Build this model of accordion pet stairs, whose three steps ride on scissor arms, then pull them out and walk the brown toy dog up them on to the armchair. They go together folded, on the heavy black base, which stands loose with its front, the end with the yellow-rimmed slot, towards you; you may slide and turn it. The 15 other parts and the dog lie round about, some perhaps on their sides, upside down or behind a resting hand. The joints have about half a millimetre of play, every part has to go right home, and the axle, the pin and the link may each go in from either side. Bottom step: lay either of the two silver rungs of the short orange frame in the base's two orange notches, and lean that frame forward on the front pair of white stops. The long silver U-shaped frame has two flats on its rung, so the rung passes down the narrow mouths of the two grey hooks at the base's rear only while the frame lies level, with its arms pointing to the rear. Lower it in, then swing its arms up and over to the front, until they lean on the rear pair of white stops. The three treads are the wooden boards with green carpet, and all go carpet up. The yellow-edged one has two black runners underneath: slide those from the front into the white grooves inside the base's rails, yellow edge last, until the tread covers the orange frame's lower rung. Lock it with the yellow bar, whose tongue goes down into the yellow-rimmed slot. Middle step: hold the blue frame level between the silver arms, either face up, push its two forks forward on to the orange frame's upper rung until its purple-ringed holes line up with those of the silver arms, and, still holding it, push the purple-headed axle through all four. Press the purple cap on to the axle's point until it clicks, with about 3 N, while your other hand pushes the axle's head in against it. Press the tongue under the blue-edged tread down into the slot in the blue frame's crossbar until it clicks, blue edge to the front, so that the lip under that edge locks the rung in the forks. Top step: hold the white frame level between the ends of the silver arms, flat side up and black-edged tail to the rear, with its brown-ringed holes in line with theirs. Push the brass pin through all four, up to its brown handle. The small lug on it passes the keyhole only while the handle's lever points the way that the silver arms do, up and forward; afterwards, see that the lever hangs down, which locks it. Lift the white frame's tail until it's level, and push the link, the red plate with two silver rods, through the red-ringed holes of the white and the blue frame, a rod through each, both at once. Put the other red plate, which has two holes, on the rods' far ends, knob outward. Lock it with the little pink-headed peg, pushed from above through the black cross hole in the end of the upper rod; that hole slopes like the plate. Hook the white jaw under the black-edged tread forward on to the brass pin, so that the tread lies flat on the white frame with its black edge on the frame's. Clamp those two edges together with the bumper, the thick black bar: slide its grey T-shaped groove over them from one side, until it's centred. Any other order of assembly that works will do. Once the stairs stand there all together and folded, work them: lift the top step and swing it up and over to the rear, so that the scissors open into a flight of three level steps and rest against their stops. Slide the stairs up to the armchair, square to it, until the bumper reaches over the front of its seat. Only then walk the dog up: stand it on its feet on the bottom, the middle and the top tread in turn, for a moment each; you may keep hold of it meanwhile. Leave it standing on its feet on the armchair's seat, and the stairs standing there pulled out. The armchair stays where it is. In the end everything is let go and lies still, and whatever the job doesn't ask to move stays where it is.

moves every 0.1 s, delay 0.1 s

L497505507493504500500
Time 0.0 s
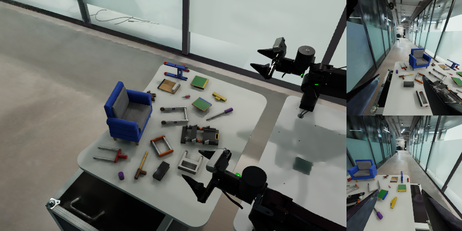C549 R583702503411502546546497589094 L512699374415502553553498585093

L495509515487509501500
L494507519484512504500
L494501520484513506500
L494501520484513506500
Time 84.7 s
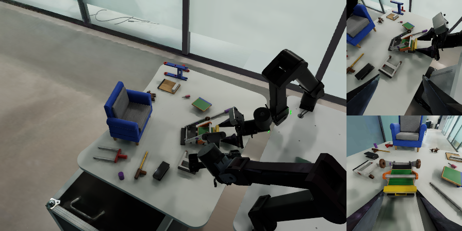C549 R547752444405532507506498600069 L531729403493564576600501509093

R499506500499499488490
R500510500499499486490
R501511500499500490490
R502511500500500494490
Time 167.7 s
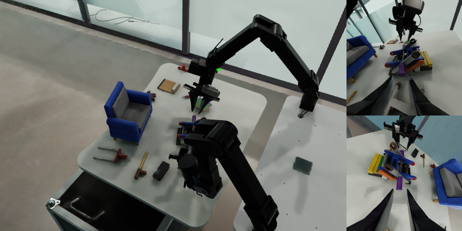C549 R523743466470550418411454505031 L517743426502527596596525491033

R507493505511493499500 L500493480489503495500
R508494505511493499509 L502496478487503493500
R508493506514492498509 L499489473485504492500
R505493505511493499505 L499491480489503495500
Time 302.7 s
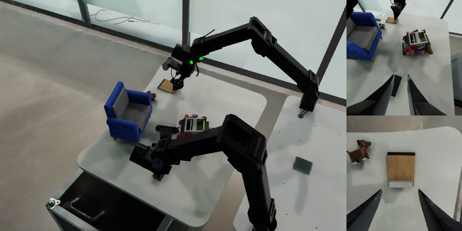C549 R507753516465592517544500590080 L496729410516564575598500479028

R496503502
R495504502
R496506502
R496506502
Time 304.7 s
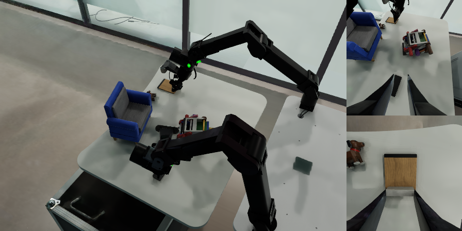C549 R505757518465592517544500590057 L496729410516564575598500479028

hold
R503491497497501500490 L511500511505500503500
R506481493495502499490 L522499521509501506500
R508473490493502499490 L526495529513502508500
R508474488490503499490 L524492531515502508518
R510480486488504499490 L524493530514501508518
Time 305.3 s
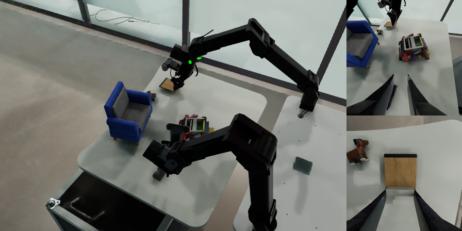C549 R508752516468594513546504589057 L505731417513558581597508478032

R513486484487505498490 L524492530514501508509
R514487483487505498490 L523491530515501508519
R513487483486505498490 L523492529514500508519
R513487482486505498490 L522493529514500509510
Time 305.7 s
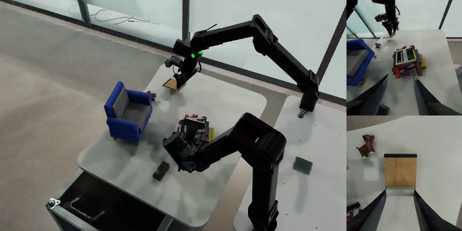C549 R512747511471596501552515584057 L516729427512545589596519478058

R513487482486505497490 L522494529514499509519
R513487482486505497490 L522493529514499509518
R514487482486505498490 L523491528514499508510
R509490487491503499490 L512491517510498506500
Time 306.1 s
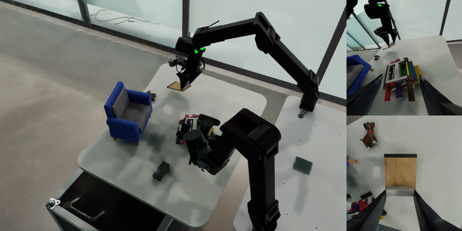C549 R517744505475596487559526577057 L527729438510532594593530479081

R508490487491503499490 L512492517510498506510
R511489485488503499490 L517494523512499507509
R513487481486504498490 L525494527513500508505
R508490487490503499490 L513491517510499506500
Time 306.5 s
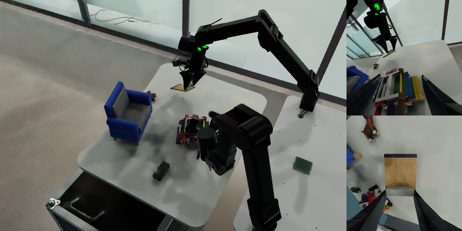C549 R521741501476594477563533570057 L535729446510522597590539482090

R509490487490503499490 L509490519509498505500
R512488484488504498490 L511493527509498505500
R513486481486504498490 L516495531510499505500
R515485479483505497490 L508494518507499503500
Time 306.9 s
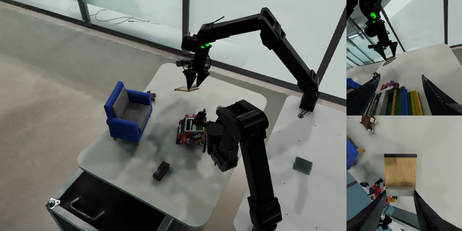C549 R525739497478592467568539563057 L541728455510513599588546485091

R518483476481507497490 L500494505504498501500
R520482473479507497490 L498494500503498501500
R519480473479507497490 L497495500502498501500
R519481473479507496490 L497496500
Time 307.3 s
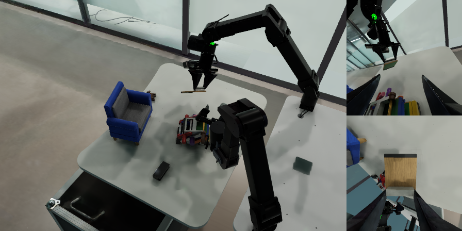C549 R531734489478584451575547547057 L543728458510510599587547486091

R519481473479507496490 L497496500
R519480474478508497490 L498496500
R519480474478508497490 L499497500
R518479475478508497490 L499497500
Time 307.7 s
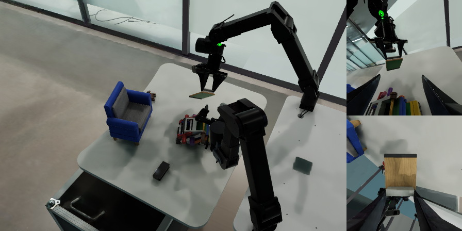C549 R539729481477572434582551527057 L542727458509510599587548488091

R517479475479507497490 L500498500
R515480476480507498490
R512482480482506498490
R510484484485505499490
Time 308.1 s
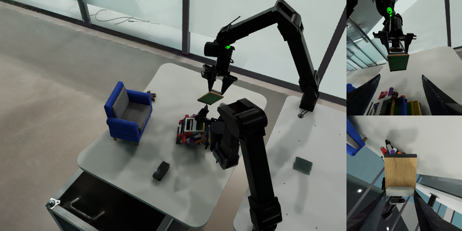C549 R546724473474557422586550508057 L542727458508509599587548489091

R506488489490504500490
R504488491491503500490
R504489491491503500490
R505489490490503500490
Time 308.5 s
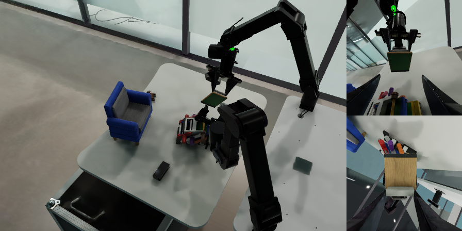C549 R548721469472550418587549500057 L542727458508509599587548489091

R505489491491503500490
R504489492491503500490
R504489492492503500490
R504489492492503500490
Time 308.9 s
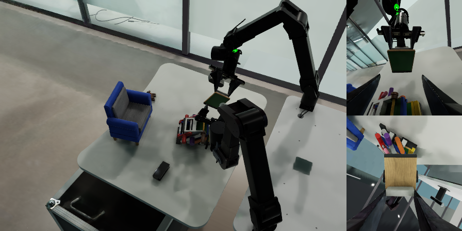C549 R551720467470545416588547494057 L542727458508509599587548489091

R502491494493502501490
R500492496494501501490
R500493497496501501490
R500494497496501501490
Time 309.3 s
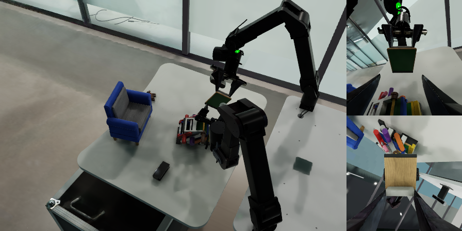C549 R551719466469542415588547491057 L542727458508509599587548489091

R500494497496500501490
R500493497496500501490
R500495498
R500498499
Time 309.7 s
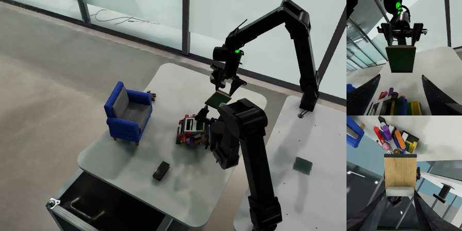C549 R551717466468540414588547489057 L542727458508509599587548489091

hold
hold
hold
hold
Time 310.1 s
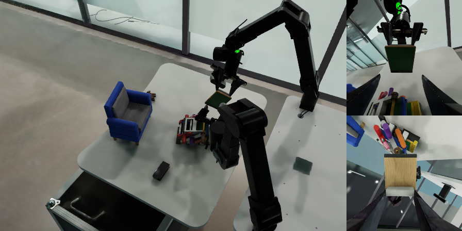C549 R551717466468539414587547489057 L542727458508509599587548489091

L500501508
L500501515501500499500
L501505516
L501509512499501498500
L500507508
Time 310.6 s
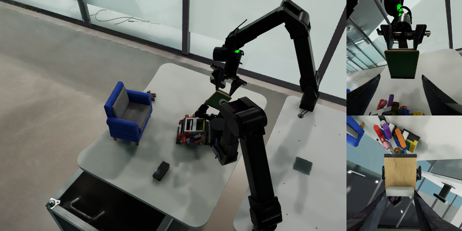C549 R551717466468539414587547489057 L542726463508506599587549490091

L501506506
L502505507
L502507506
L500507506
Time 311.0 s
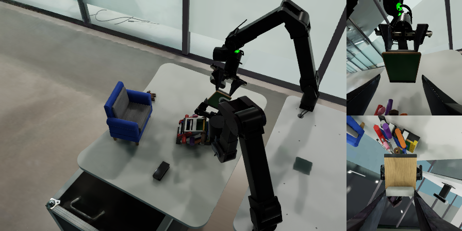C549 R551717466468539414588547489057 L543726466509505599587549489091

L500507507
L501506506
L501506503
L500506501
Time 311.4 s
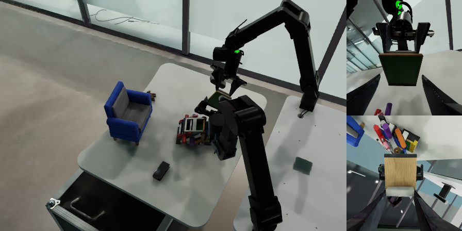C549 R551717466468539414588547489057 L543726468509506599587549489091

L500506500
L500506500
L500506500498500499460
L500504500498500499460
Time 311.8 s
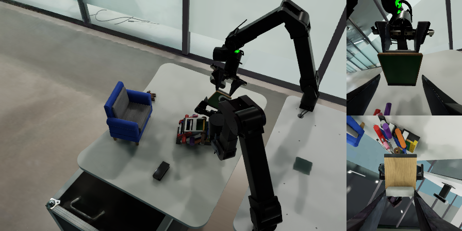C549 R551717466468539414588547489057 L543727468509506599587548489084

L500502500499500500460
L499502500499500500460
L499501500500500500460
L499501500500499500460
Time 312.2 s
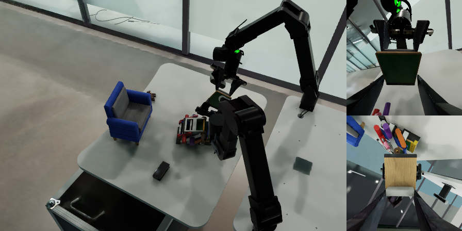C549 R551717466468539413587547489057 L543727468509507599587548488070

hold
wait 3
R500500499500500500518
R500500499500500500518
R500500500500500500515
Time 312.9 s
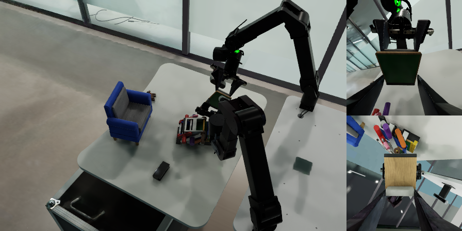C549 R551717465468539413588547489065 L542728468508507599587548489070

L502498500
L503498500
L503497500
L502497500
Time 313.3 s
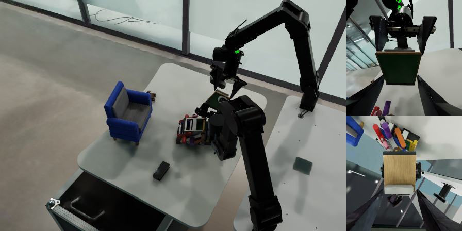C549 R551717465468539413588547489074 L542729468507508599587547490070

L501497500
L500498500
hold
hold
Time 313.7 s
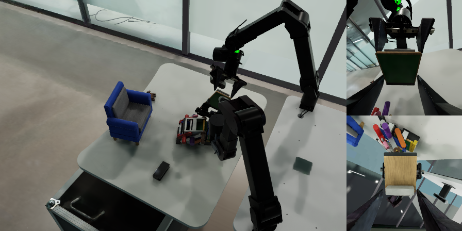C549 R551717465468539413588547489074 L543728468508507599587548489070

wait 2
R503490511
R507481522501500501500
R510479526502499501500
R508477516506495505500 L498490499495499505490
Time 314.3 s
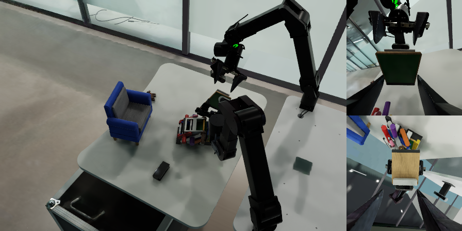C549 R552711471466538414586549488074 L543728468508507599587548489070

R504474507510491510500 L496480498491498509490
R501477505512489513500 L492481497487498513490
R500483506513489514500 L491493494483498514490
R498491507513489514500 L488501492481499514490
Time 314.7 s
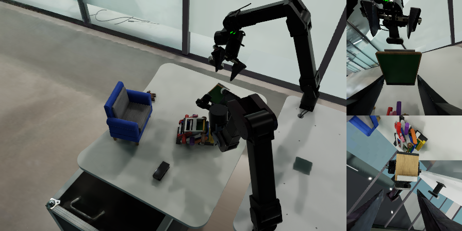C549 R551702476468543415579562501074 L541720467506517598581556485070

R497495508513489514500 L485502491481499514490
R496499509512490514500 L483503489481500514490
R496502509512490514500 L483504488481502514490
R496504509513489514500 L484505488481504514490
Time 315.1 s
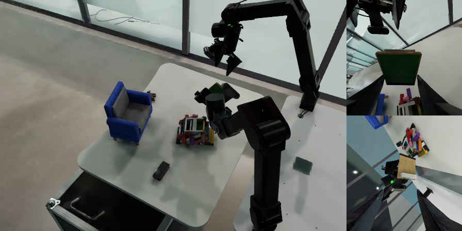C549 R549699479469549418563575520074 L537718465502539592570565471070

R496505509513489514500 L484506488481504513490
R496506509513490514500 L484506487482505513490
R496507509513490514500 L485506487482507512490
R495508508513490515500 L485506487481508511490
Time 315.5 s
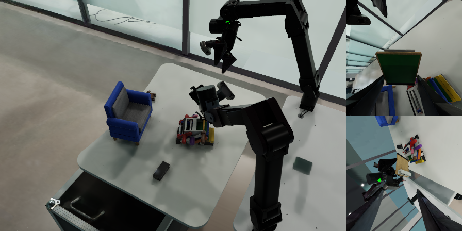C549 R547700482469554422545581538074 L530719462499557582557568453070

R495509508514489516500 L486506486481509511490
R496509507514489516500 L486509485481510509490
R497509506514490516500 L487510485480511508490
R497508505514490516500 L487509485481512507490
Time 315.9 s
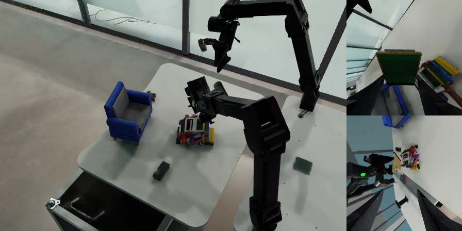C549 R546703485467559426524581554074 L525719459499573569542563434070

R497508505514490516500 L487509484481513507490
R497508504514489516500 L488510483481514506490
R498508503514489516500 L489510483481514505490
R498508503514490516500 L490511484481515503490
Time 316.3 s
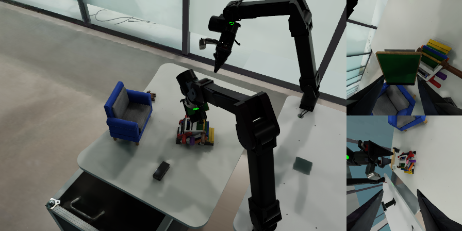C549 R545706486464563431501574567074 L519721455502585552525550417070

R497508504514490516500 L490513484481515502490
R497507504514490517500 L493516484482516501490
R497507503514490517500 L496518484482517500490
R497506503513491515500 L499521487486514499490
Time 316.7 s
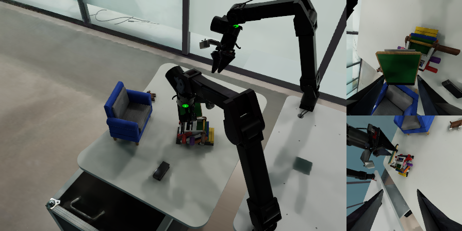C549 R545709487459564435479562575074 L514725452507594534506534406070

R497505503511492512500 L501521488489510499490
R497504503509494510500 L502518491492507499490
R498503502508496508500 L501514493493505499490
R498502502505497505500 L502508494495503499490
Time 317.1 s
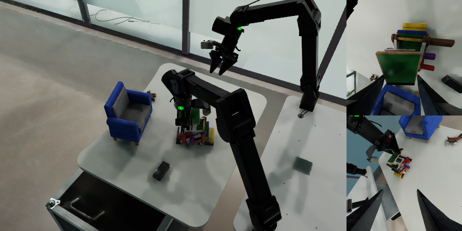C549 R544711487455565438464550579074 L513732450510597523495524403070

R498503503508495508500 L503504493496502499490
R498505503511493512500 L503502494497501499490
R497506503513491515500 L503502494497501499490
R496505503514490517500 L503502494497500499490
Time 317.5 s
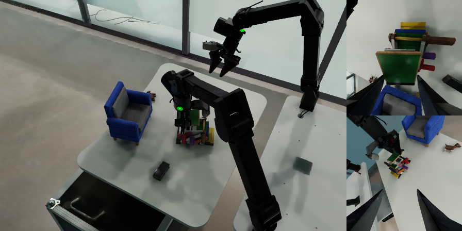C549 R544712487452564440453539579074 L513733450511597522493523403070

R496505503514490517500 L503501494497500499490
R496505504515491517500 L502501495
R496505504515491517500 L502501497
R495504504514490517500
